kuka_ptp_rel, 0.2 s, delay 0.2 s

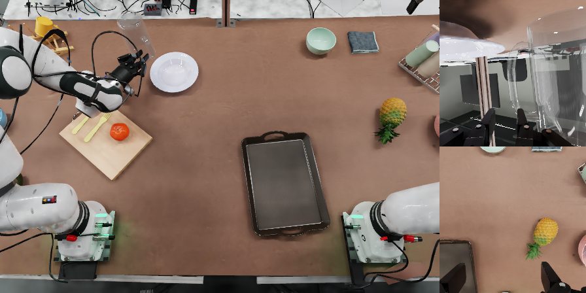R joints 4 -1 -8 -90 1 83 -7, 520 -545 477, -10 1 -99, 8 -100 -2, 89. L joints 7 35 -12 -127 -147 114 0, 677 360 127, 85 -53 -8, 53 84 9, 30. Camera -89 14 1026, 36 2 -93, 0 -100 -2

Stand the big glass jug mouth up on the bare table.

L: PTP_REL {A1 0.11, A2 0.33, A3 -0.28, A4 0.05, A5 -0.84, A6 0.06, A7 -0.17}
L: GRIP(30.0)
